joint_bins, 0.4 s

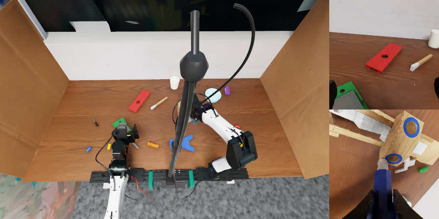R joints 26 83 62 -44 11 -95, 325 -142 148, 46 0 -89, 79 46 41, 17. L joints -3 0 1 -7 1 -8, 242 240 172, 99 -4 -10, -3 -99 13, 91. Camera -184 42 995, 55 -2 -84, -2 -100 1

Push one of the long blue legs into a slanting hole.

127 128 128 128 127 126 5 128 128 128 128 128 128 255
